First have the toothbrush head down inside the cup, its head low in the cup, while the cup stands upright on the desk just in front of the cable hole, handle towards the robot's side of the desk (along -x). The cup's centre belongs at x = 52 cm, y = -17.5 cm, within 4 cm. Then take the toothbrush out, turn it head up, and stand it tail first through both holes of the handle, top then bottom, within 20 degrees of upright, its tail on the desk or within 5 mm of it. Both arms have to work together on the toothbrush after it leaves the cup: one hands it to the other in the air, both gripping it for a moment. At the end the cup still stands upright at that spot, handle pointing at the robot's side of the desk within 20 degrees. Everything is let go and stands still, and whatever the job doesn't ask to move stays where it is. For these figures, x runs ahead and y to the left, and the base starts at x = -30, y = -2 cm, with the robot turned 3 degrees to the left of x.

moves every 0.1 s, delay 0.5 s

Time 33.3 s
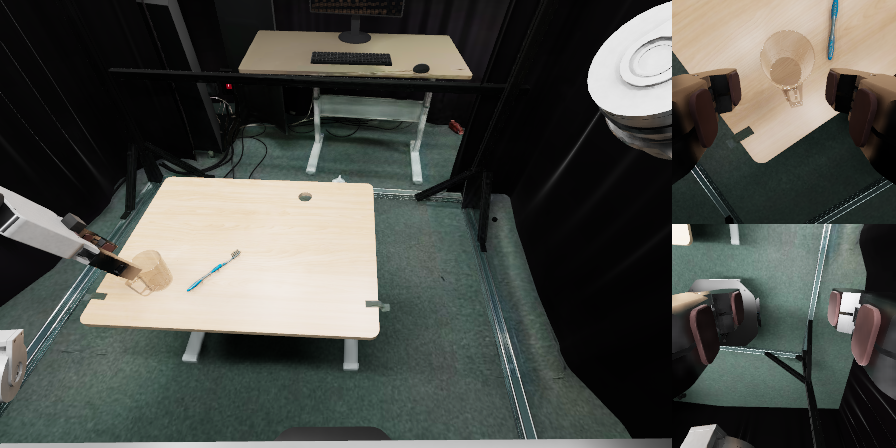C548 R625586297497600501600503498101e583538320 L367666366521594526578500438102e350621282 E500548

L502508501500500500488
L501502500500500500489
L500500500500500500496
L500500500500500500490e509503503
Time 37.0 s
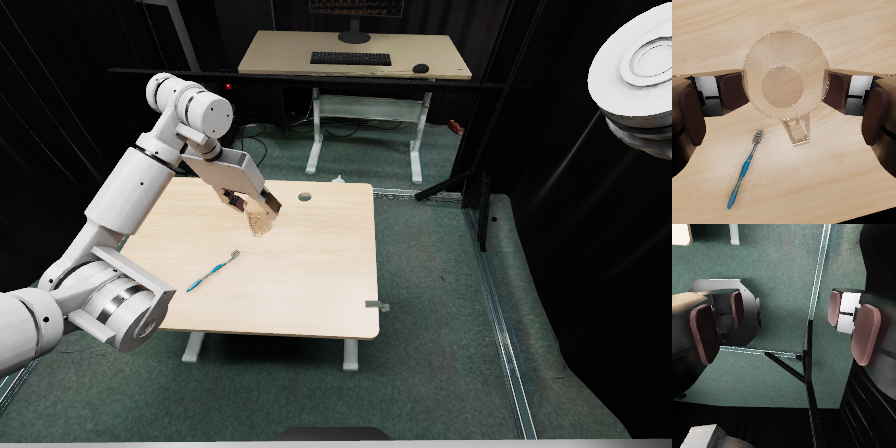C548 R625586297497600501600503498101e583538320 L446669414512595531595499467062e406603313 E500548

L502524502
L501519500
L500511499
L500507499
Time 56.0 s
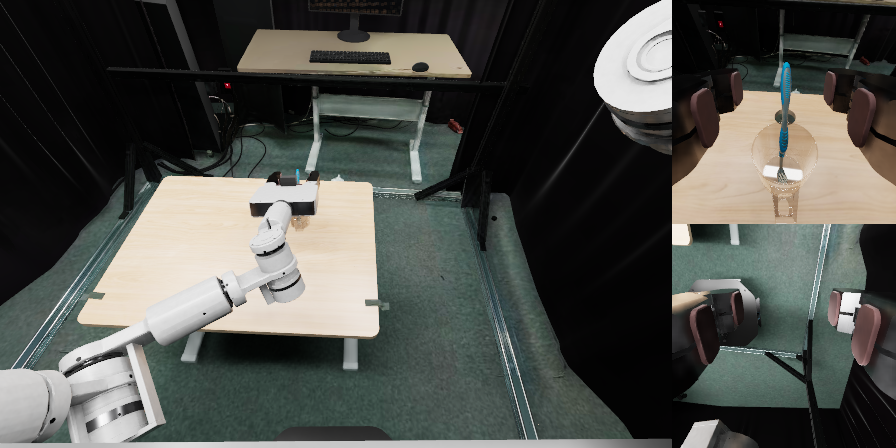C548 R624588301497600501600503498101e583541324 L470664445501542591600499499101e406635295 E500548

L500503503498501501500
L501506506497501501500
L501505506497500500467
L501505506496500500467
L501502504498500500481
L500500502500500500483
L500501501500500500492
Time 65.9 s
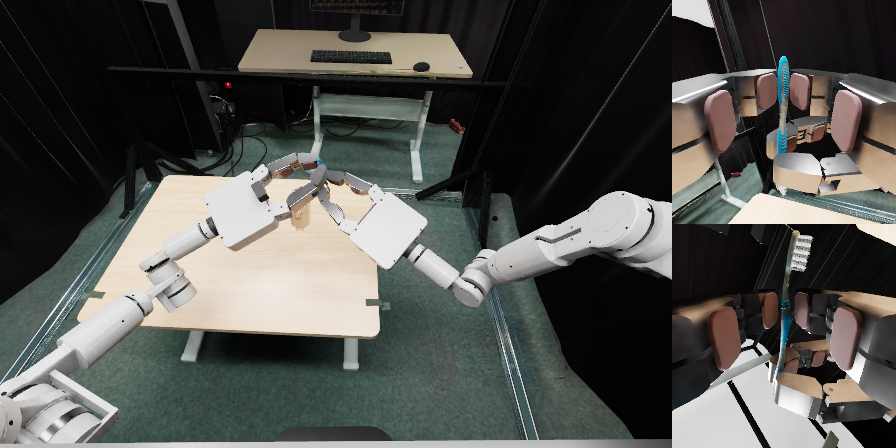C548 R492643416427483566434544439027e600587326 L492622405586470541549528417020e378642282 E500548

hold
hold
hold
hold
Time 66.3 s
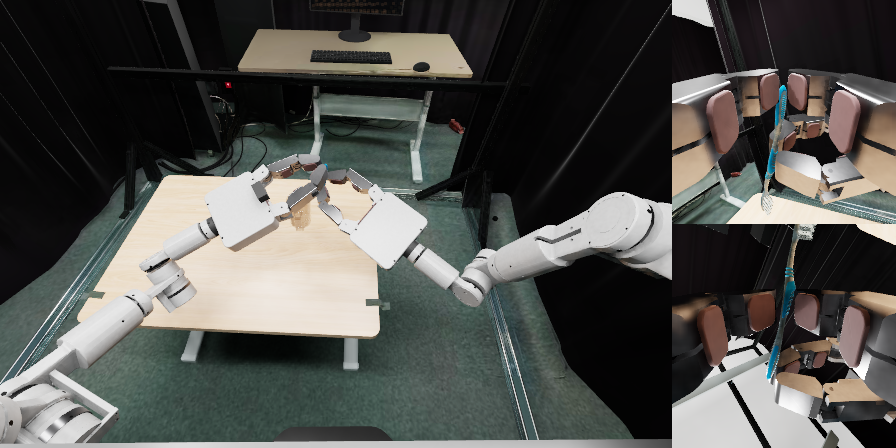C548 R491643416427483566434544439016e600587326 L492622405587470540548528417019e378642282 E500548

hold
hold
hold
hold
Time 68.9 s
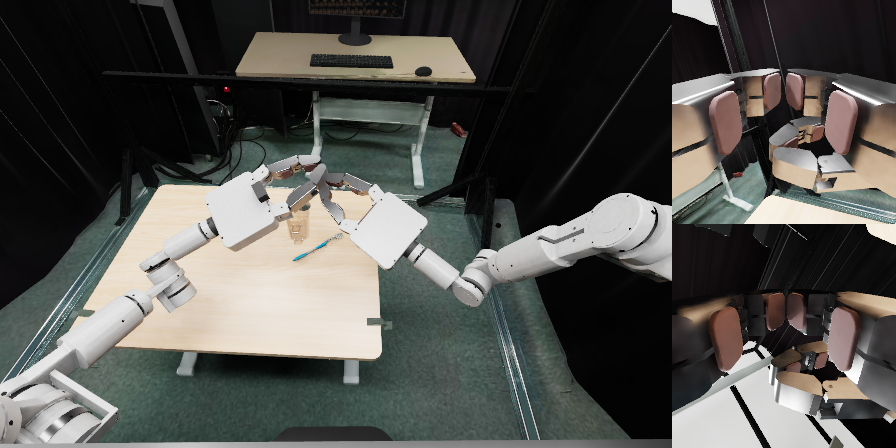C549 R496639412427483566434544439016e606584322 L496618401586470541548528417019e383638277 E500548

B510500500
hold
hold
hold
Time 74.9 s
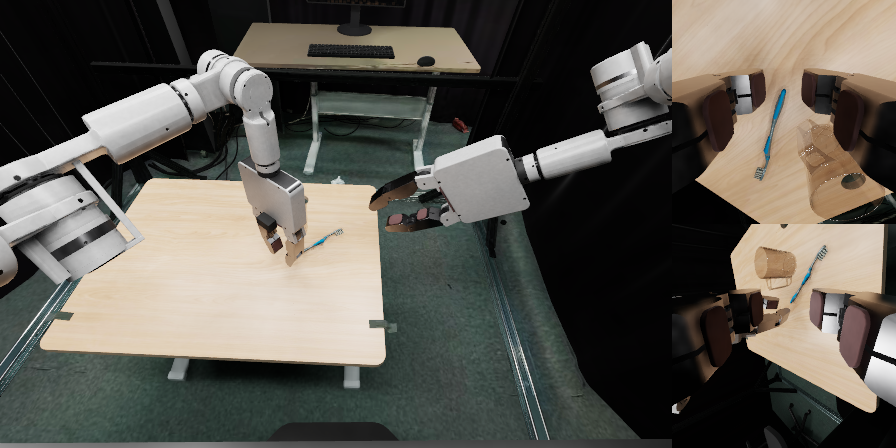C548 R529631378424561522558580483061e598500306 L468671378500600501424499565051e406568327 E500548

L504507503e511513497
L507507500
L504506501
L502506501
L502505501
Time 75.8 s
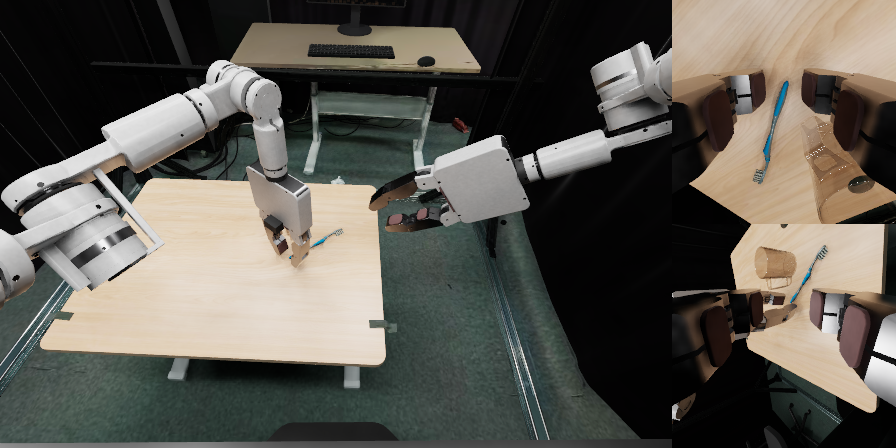C548 R529631378424561522558580483061e598500306 L471676381500600501424499565051e412571325 E500548

L501504501
L501504501
L501504501
L501503500
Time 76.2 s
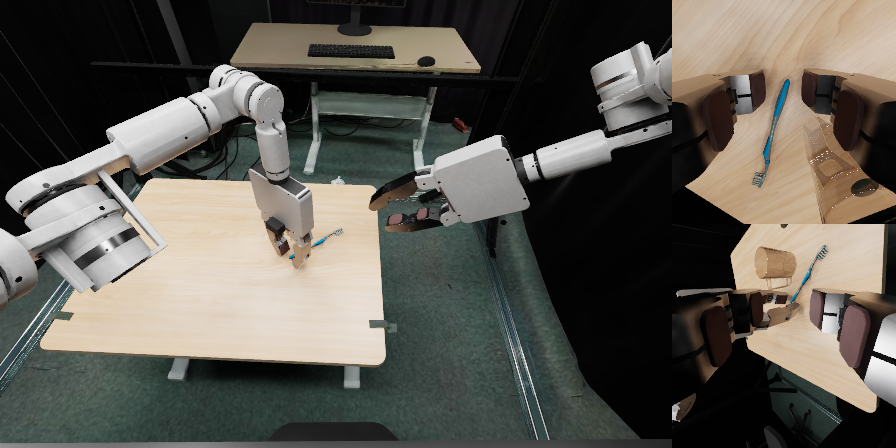C548 R529631378424561522558580483061e598500306 L471678381500600501424499565051e413571325 E500548

L501503500e504505498
L500501500e503505499
L502499498
hold
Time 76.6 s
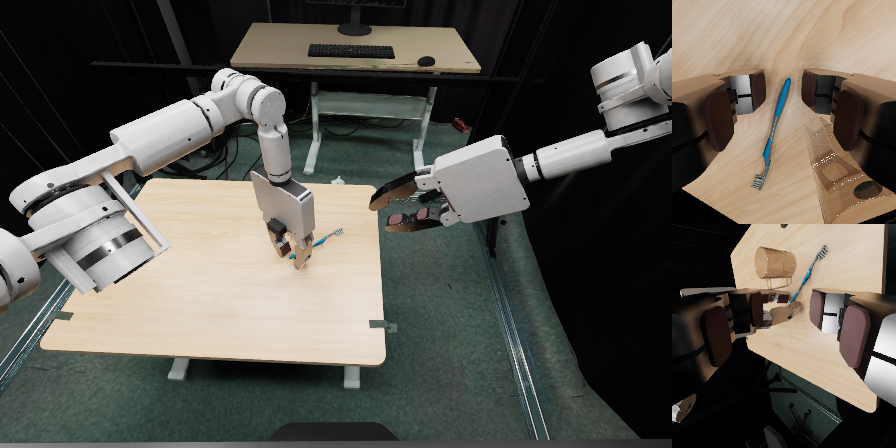C548 R529631378424561522558580483061e597500306 L472679382500600501424499565051e414572325 E500548

hold
hold
hold
hold
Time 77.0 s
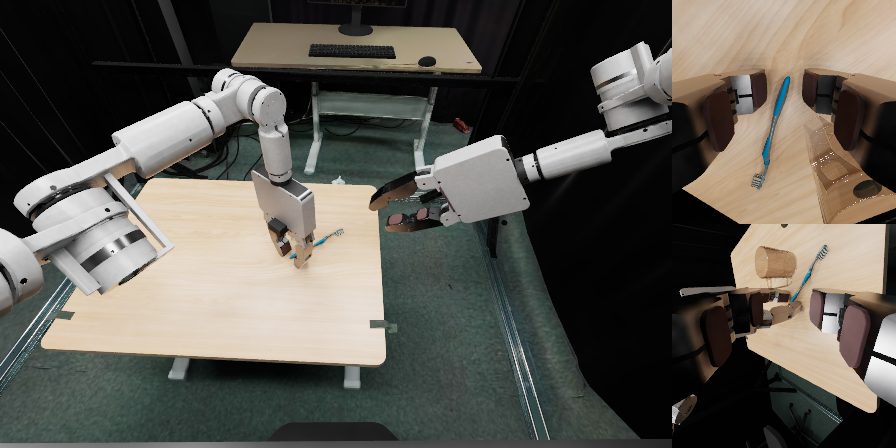C548 R529631378424561522558580483061e597500306 L472679382500600501424499565050e415573325 E500548

hold
L500501500500500500493
L500501500500500500493
L500501500500500500493
L500501500500500500490
L500502500500500500494
L500502500500500500495
L500502500500500500495
L500503500
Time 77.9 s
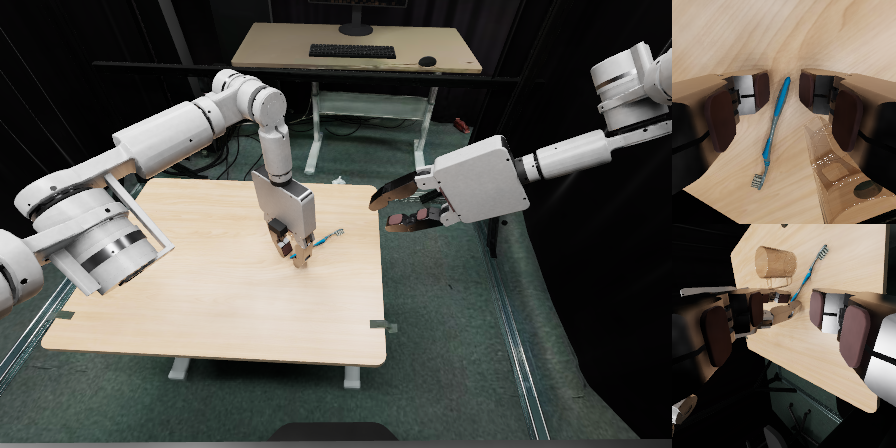C548 R529631378424561522558580483061e597500306 L472680382500600501424499566039e415573325 E500548

L500502500500500500496
L500502500
L499502500500500500505
L500502500
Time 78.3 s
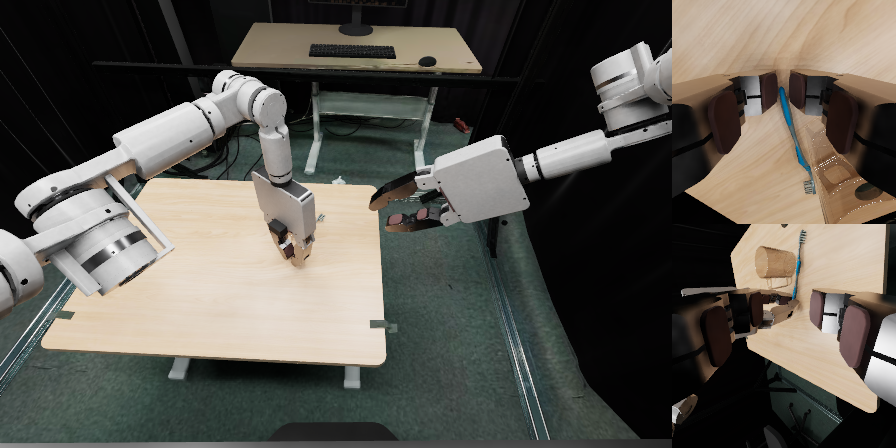C548 R529631378424561522558580483061e597500306 L473680382500600501425499566022e415573325 E500548

hold
hold
hold
hold
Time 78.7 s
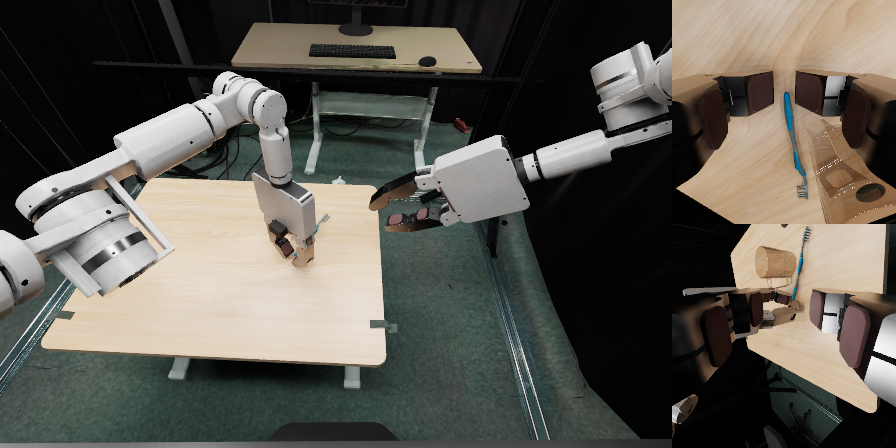C548 R529631378424561522558580483061e597500306 L473681382500600501424499566016e415573325 E500548

hold
hold
hold
hold
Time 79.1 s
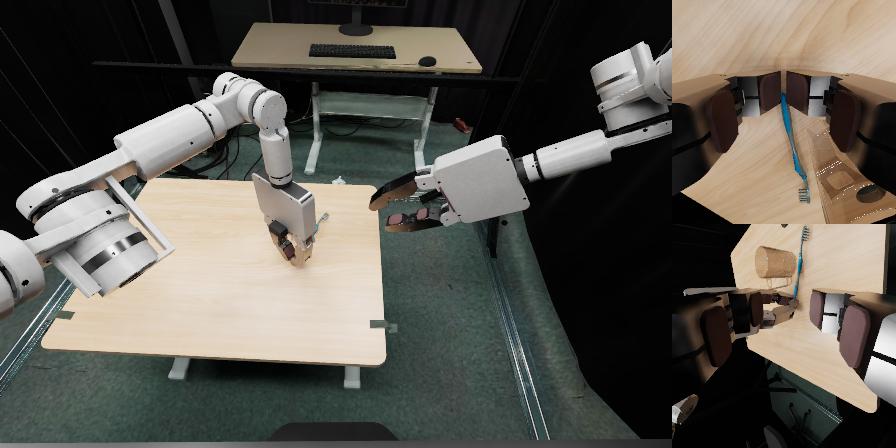C548 R529631378424561522558580483061e598500306 L473681382500600501424499565014e414574324 E500548

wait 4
L497498494
L494496488
L489499480
L485501474
L484502473
L485502473
L489502480
L493502487
L496500494500500500518e499512496
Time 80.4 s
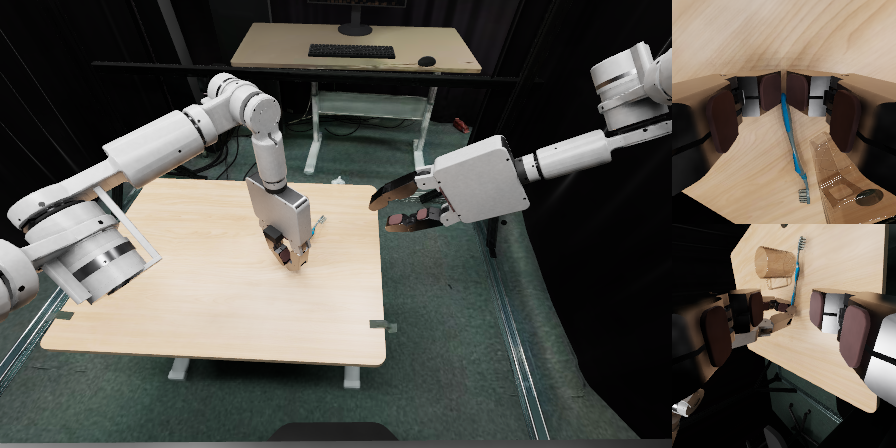C548 R529631378424561522558580483061e597500306 L470680375500600501424499565014e407579324 E500548

L499498499500500500518e504509497
L502496500500500499525
L501497500500500500520
L500499500500500500507
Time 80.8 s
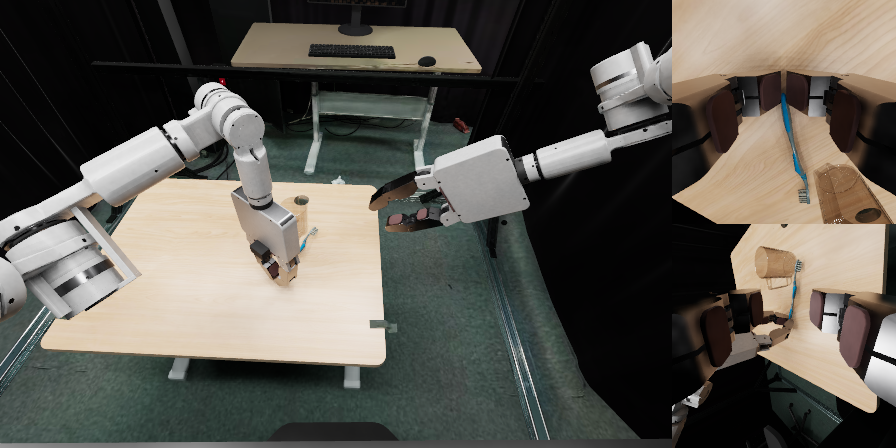C548 R529631378424561522558580483061e597500306 L464680365500600501424499565014e398586323 E500548

hold
hold
hold
hold
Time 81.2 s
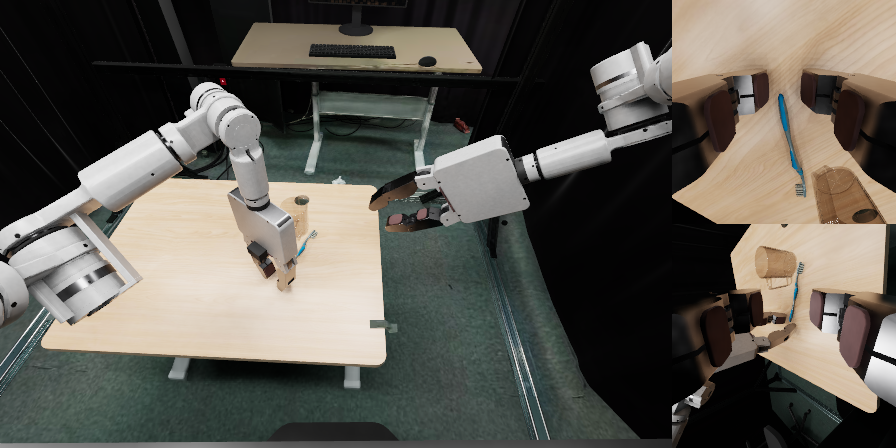C548 R529631378424561522558580483061e597500306 L463679364500600501424499565048e397589322 E500548

hold
hold
L502499503500498500500
L505498507500496500500
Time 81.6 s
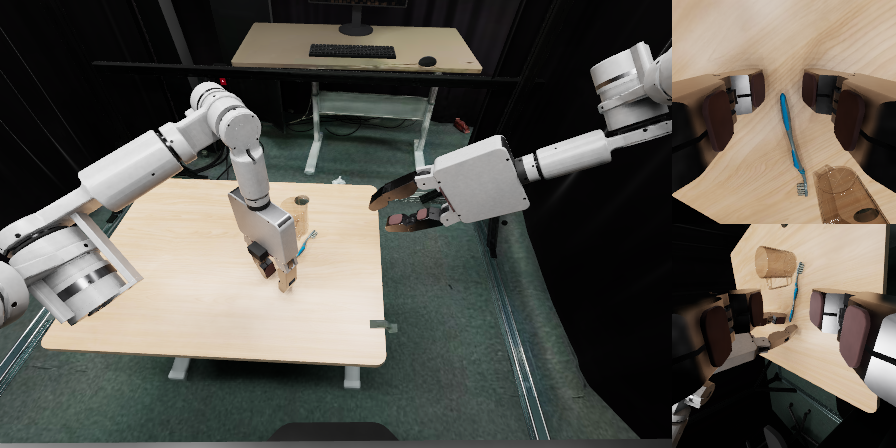C548 R529631378424561522558580483061e597500306 L464679364500600501424499565052e397589322 E500548

L505498507500496500500
L505499506500496500500
L504499506500496501500
L504500505
L503500503500499500500
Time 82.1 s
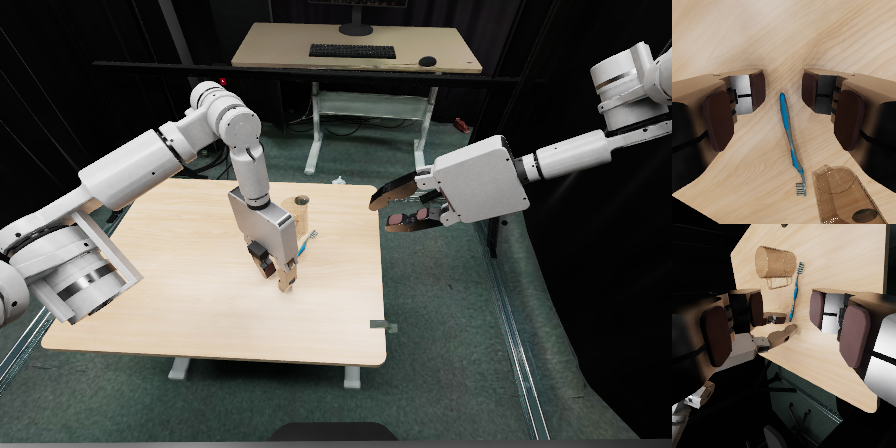C548 R529631378424561522558580483061e597500306 L464679365500600501423499564051e398588322 E500548

L502501503500498500500
L503502504500497500500
L503502504
L502502503500498500500
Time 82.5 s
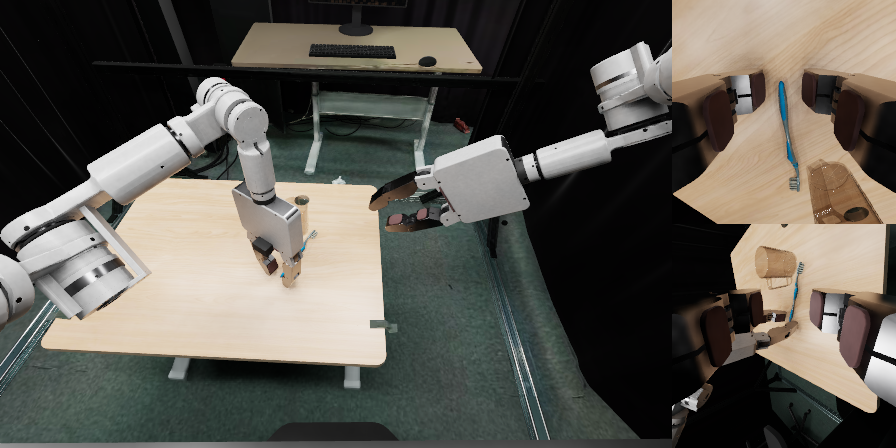C548 R529631378424561522558580483061e597500306 L466678367499600501420499559051e401586323 E500548

L502501503
L502502503500498500500
L502502503
L502501502
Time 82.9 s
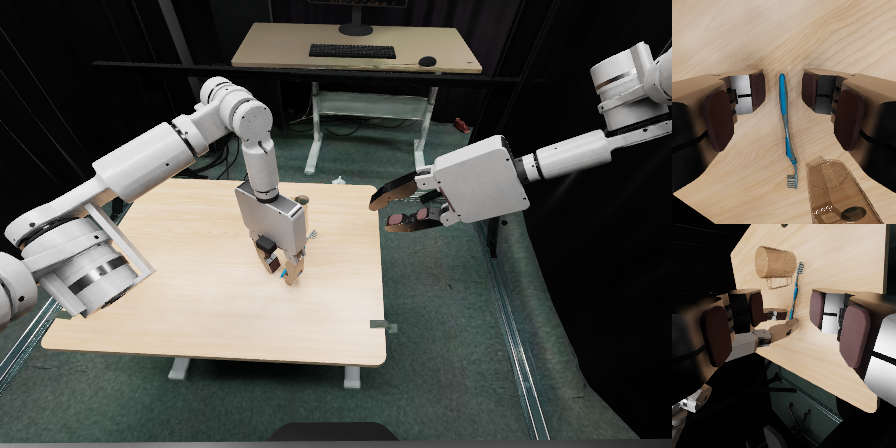C548 R529631378424561522558580483061e597500306 L467679369499600501418499557051e403585323 E500548

L501500502500498500500
L501500502
L502500502
L501500502
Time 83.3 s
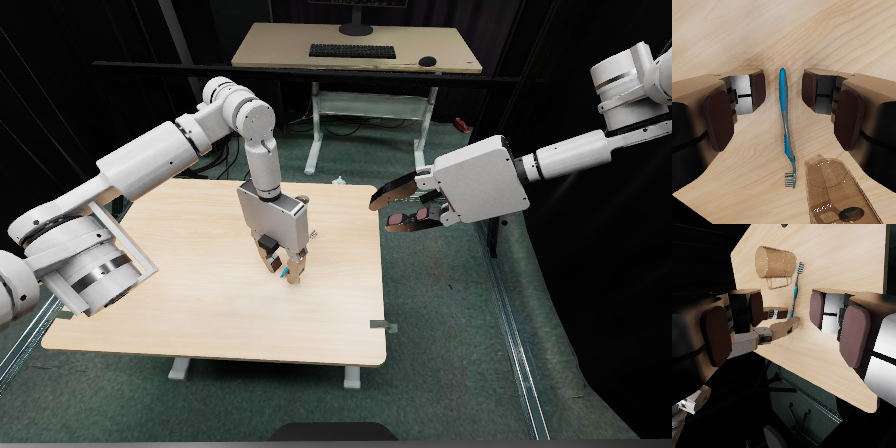C548 R529631378424561522558580483061e597500306 L468679370499600500417499555051e405585323 E500548

hold
hold
hold
hold
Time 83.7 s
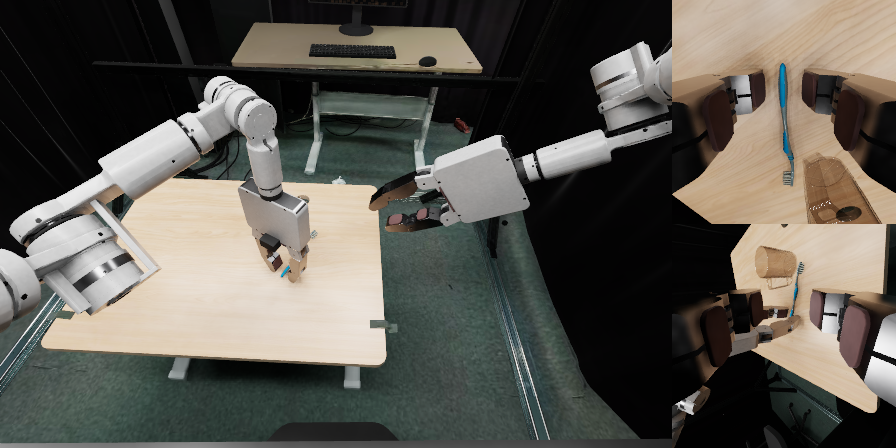C548 R529631378424561522558580483061e597500306 L468679371499600500416499554051e406584323 E500548

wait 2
L500500500500499500493
L500501500500499500493
L500502500500500500492
L500502500500500500493
L500502501500499500495
L500502500500499500495
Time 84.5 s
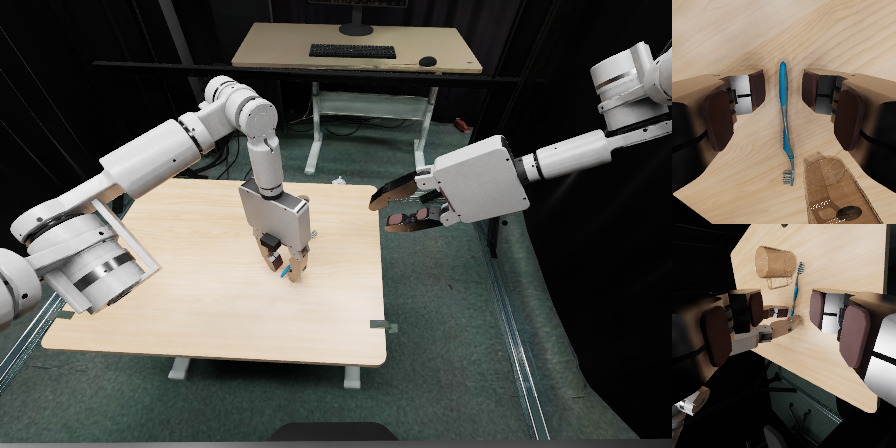C548 R529631378424561522558580483061e597500306 L468679371499600500415499553047e406584323 E500548

L500503499500500500495
L500503500
L500502500500500500496
L500501500500500500495
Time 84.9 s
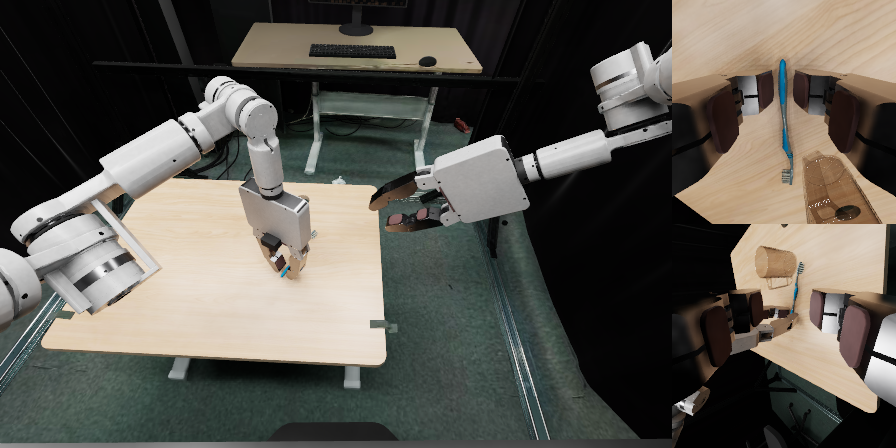C548 R529631378424561522558580483061e597500306 L469680372499600501415499553029e406584323 E500548

L500502500500500500507
hold
hold
L500500500500499500505
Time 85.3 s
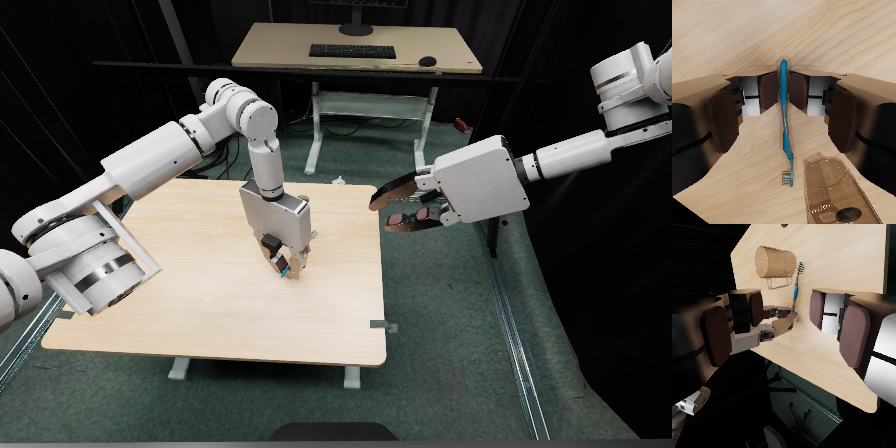C548 R529631378424561522558580483061e597500306 L469680371499600501415499553017e406584323 E500548

hold
hold
hold
hold
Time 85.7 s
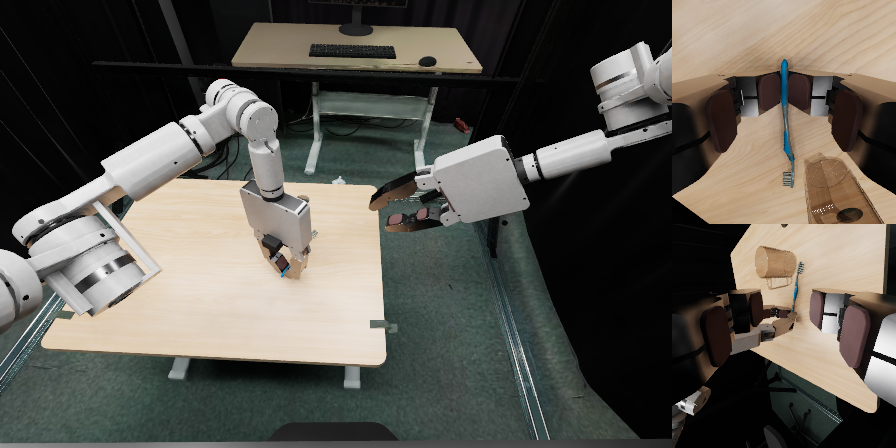C548 R529631378424561522558580483061e597500306 L469681372500600501415499553016e406585323 E500548

hold
hold
hold
hold
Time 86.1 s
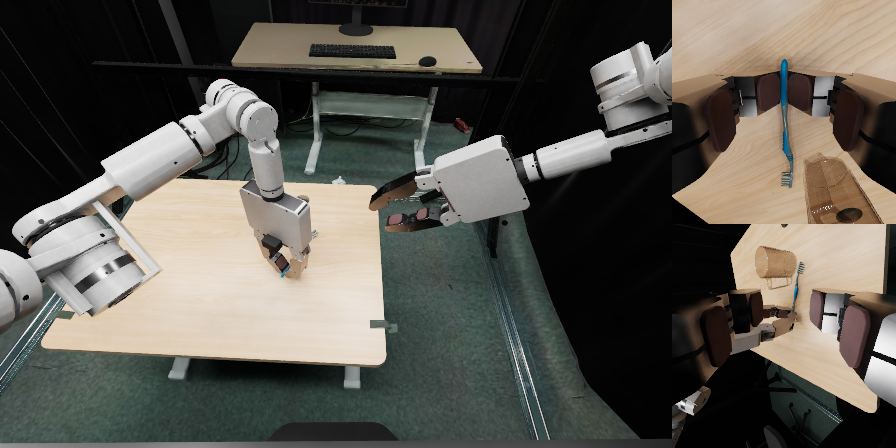C548 R529631378424561522558580483061e597500306 L469681372499600501415499553014e406584323 E500548

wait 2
L500496500
L500491500
L500486500
L500482500
L501486501
L501491501
L500496500
hold
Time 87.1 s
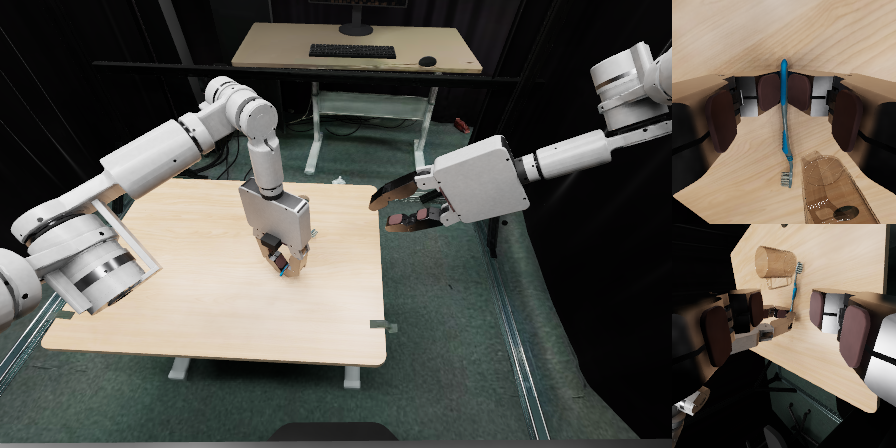C548 R529631378424561522558580483061e597500306 L468679372499600501415499552015e406583323 E500548

hold
hold
B496503500
B492505500
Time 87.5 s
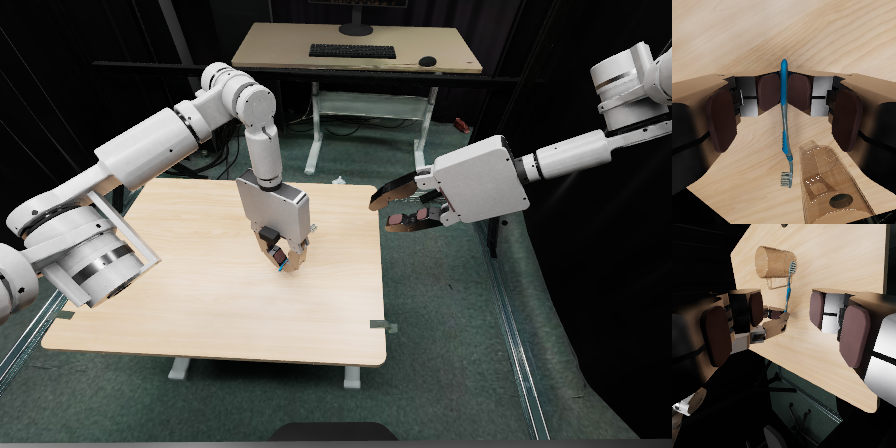C548 R529631378424561522558580483061e597500306 L468674372499600501415499552015e406581324 E500548

B487508500
B485509500
B484510500
B484510500
B484510500
B484510500
B483510500
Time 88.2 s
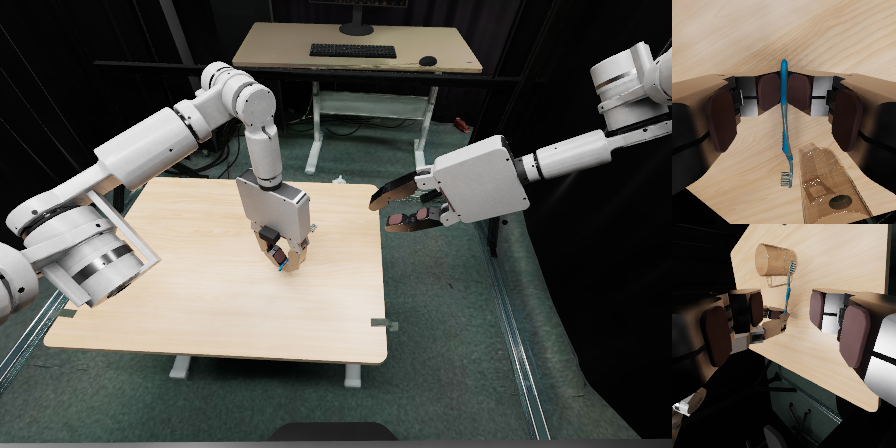C548 R528634374424561523558580482061e596502301 L468676369499600501415499553015e405583322 E500548

B484510500
B484510500
B484510500
B484510500
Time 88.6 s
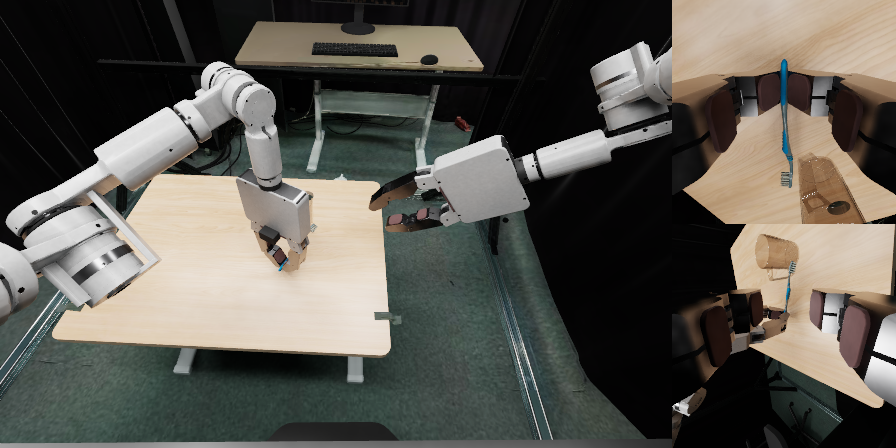C548 R528630379424561522558580483061e597498307 L468672373499600501414499552015e406579325 E500548

B484510500
B484510500
B484510500
B484510500
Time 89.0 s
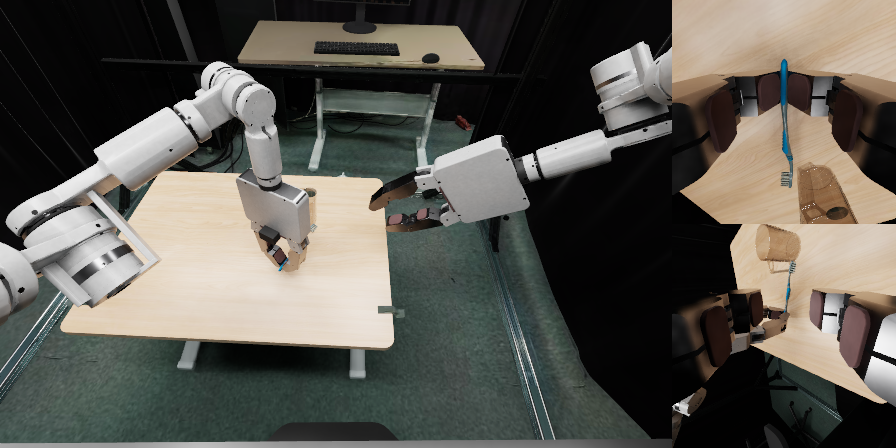C548 R527632377424561524558580482061e595500304 L467674372499600501416499554015e404581325 E500548

B483510500
B483510500
B483510500
B484510500
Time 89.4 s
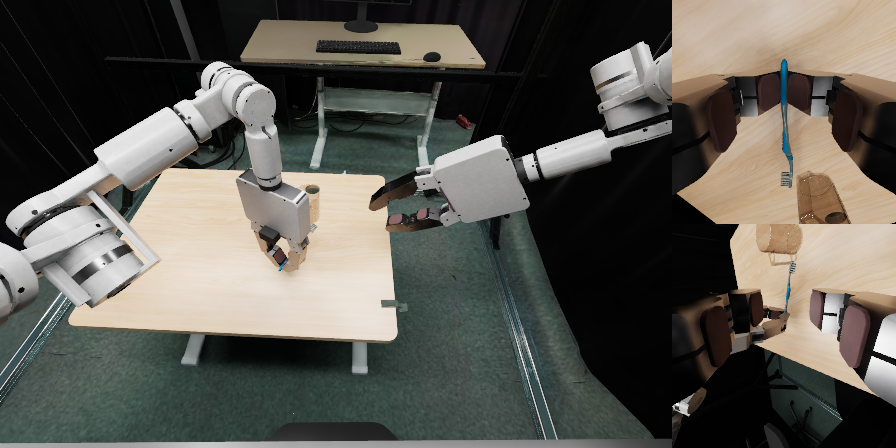C548 R529633377424561522558580483061e598501305 L469675371499600501414499552015e407582323 E500548

B484510500
B484510500
B484510500
B488508500
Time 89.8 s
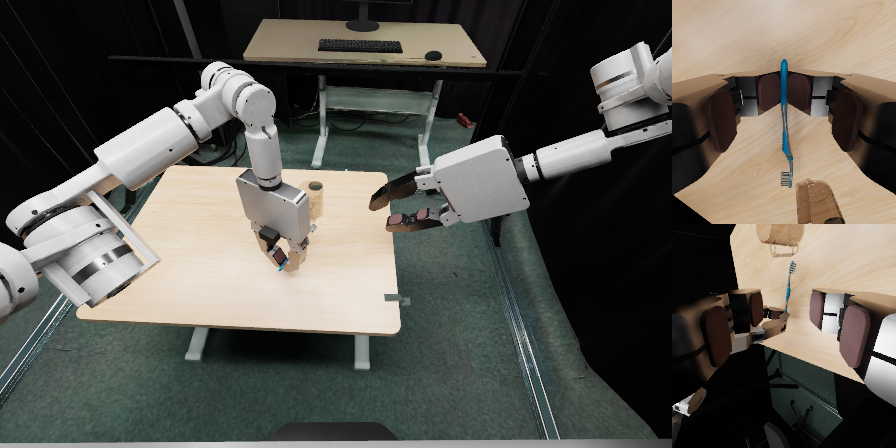C547 R527630378424561523558580482061e595499306 L466673373499600501415499553015e404580326 E500548

B492505500
hold
hold
hold
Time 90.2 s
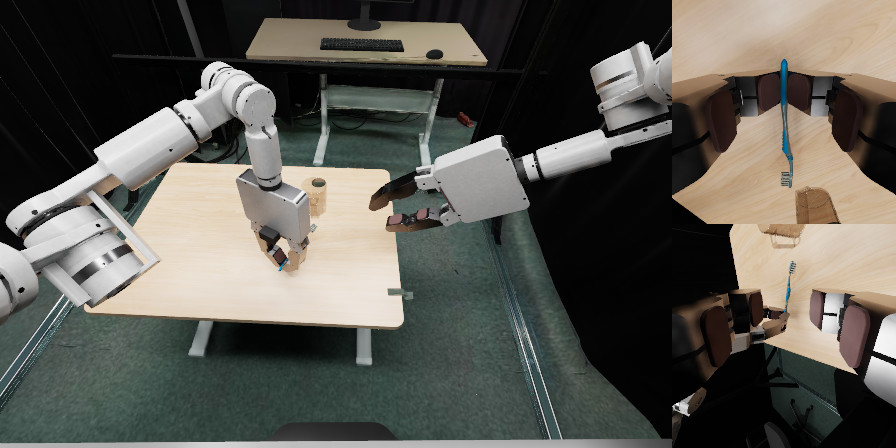C548 R527633379424561522558580483061e596502308 L466676373499600501414499552015e405583325 E500548

hold
R494505500500500500492 L501500499499499497500
R488509500500500500492 L501499499497498495500
R475518500 L500499498495496490500
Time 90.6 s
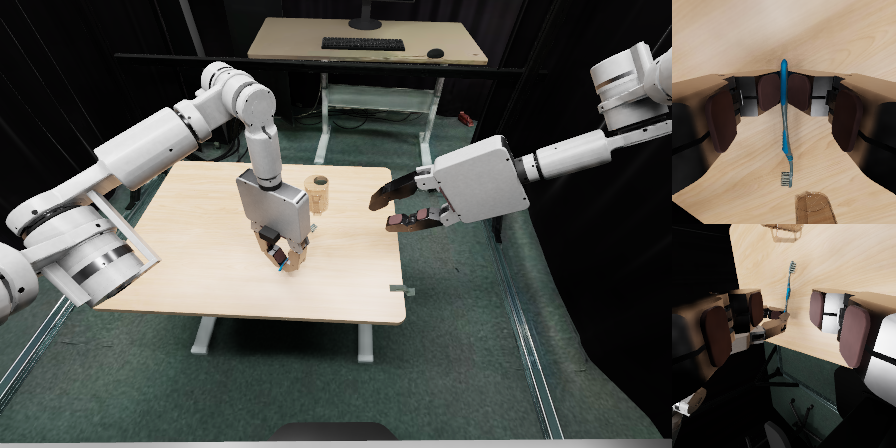C549 R528630377424561523558580482061e596499304 L468673371499600501415499553015e405580324 E500548

R465526500500501500500 L501498497493494485500
R457532498500502501500 L500498497492493483500
R452535498 L500498496491492481500
R453536500500501500500e471527511 L500499496490492481500
R455535502e472529510 L500499496490491482500
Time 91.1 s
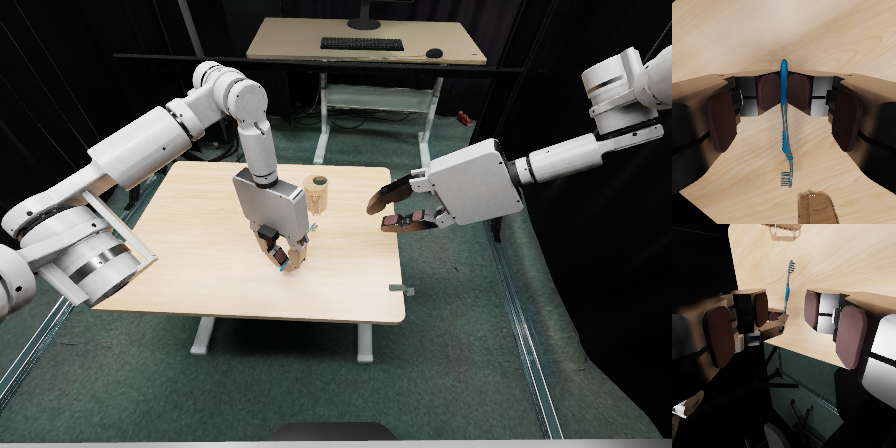C549 R525634377424561524558579482050e594501305 L469672370505600498414506551015e402582323 E500548

R463530503 L500499496492493485500
R470524505 L500500497494495487500e479515489
R479516504 L500500498496496491500e484510492
R487511502 L498501498497497495500
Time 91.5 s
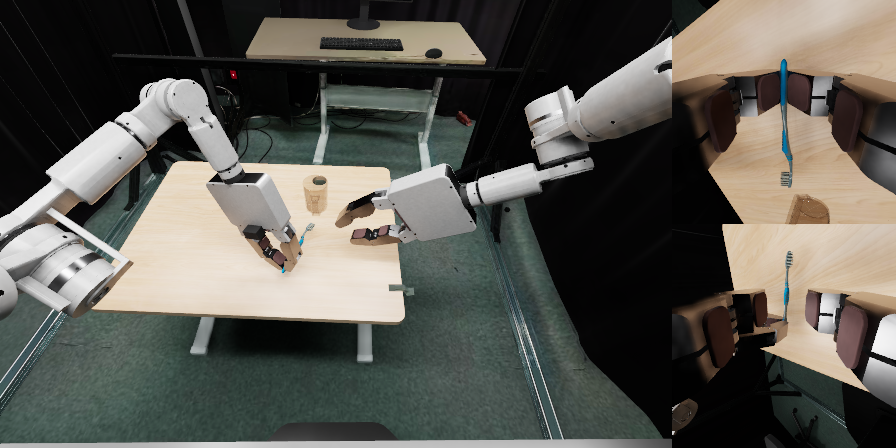C549 R506647378424560526557580481051e586509310 L470670368533594487415535540015e388590320 E500548

R495506501e505506504
R498502500e507502503
hold
hold
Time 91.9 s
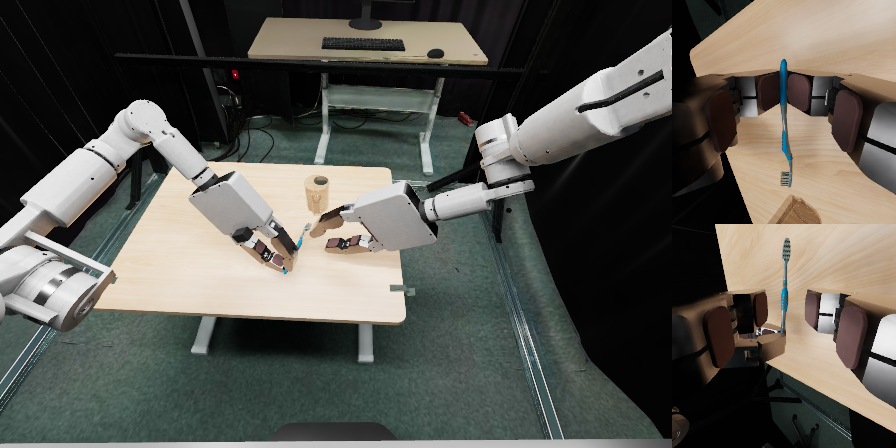C549 R492658381425560526557580482051e578519313 L471670367554582482422557527014e379597316 E500548

hold
hold
R496503502499499501500
R493506504498498501500
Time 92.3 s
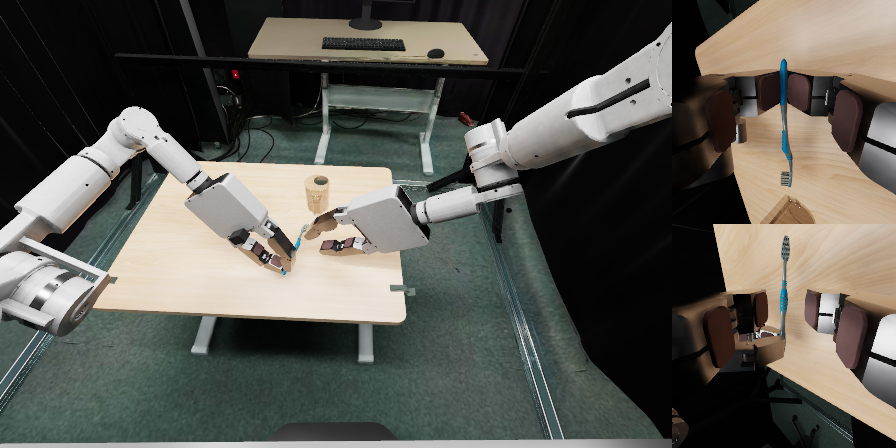C549 R489660381425560526557580481051e578521315 L471670367557580481424560525014e377599314 E500548

R486512508497497501500
R480516511496495501500
R480516507498496501500e497529508
R482515505e499522506
R486510503499500501491
R491507501499500500491
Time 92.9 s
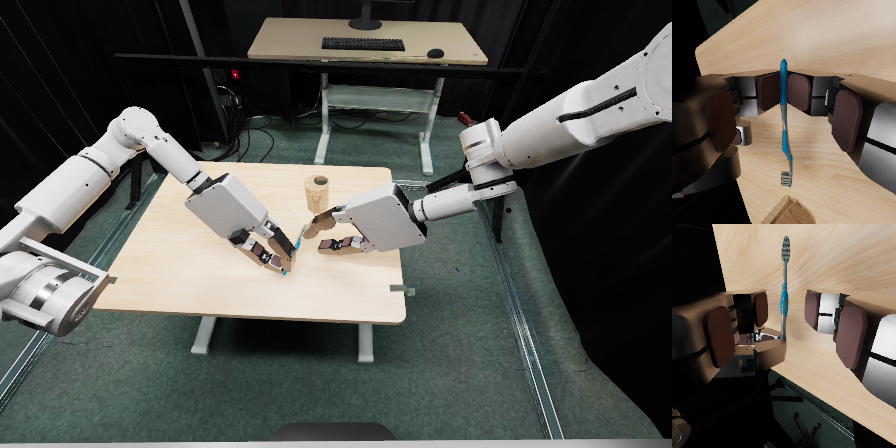C549 R487662383423560524557580480051e577525316 L471670367557580481424560525014e377599314 E500548

R496504500
hold
hold
hold
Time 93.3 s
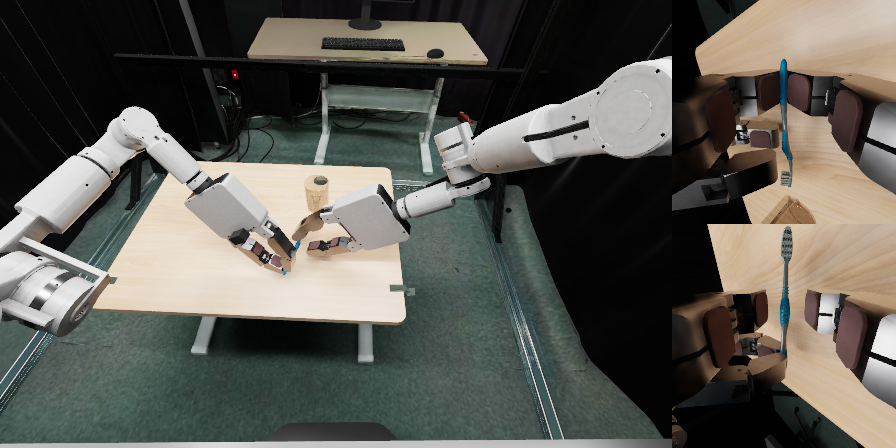C549 R480668386422560519557580481045e575535319 L471670367557580481424560525014e377599314 E500548

hold
hold
R497502500
R494503500
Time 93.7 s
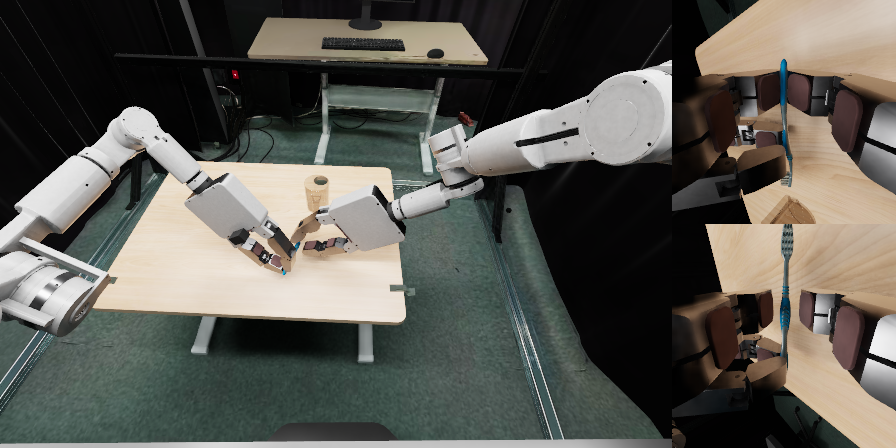C549 R478669386422560518557580480039e574537319 L471670367557580481424560525014e377599314 E500548

R494503500500500500496
R495503500
R497502500e506503503
Re508502503
R499499501500500501491
R500501500500500500491
hold
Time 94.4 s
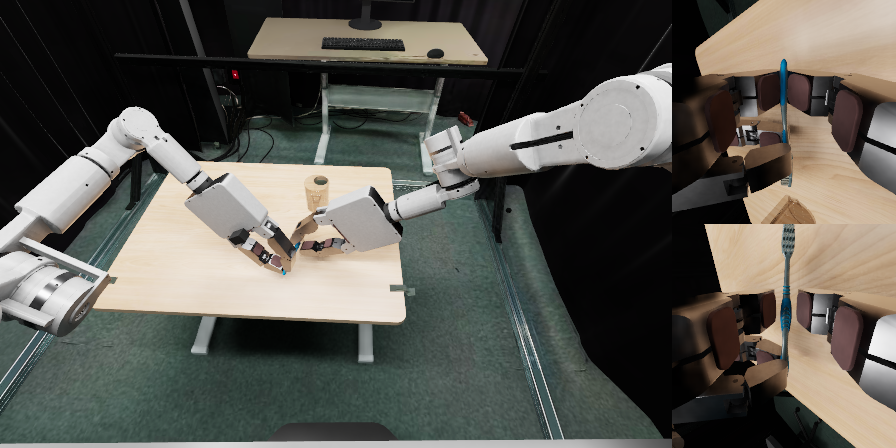C549 R476670386422560518557580480033e573538319 L471670367557580481424560525014e377599314 E500548

hold
hold
hold
hold
